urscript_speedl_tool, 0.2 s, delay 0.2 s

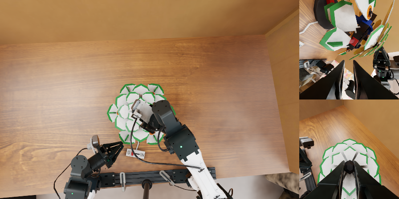R -28 795 53, -62 70 36, 50 0 86, 20. L -115 882 -86, 77 34 53, -4 -81 58, 19. Camera 1115, 1 99 12, 100 -1 0

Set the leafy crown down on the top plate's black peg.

speedl(in_tool([-0.020, 0.002, 0.020, 0.00, 0.00, 0.00]), a=5) # right
rq_move(255) # right
speedl(in_tool([0.000, 0.000, 0.000, 0.00, 0.00, 0.00]), a=5) # left
rq_move(204) # left
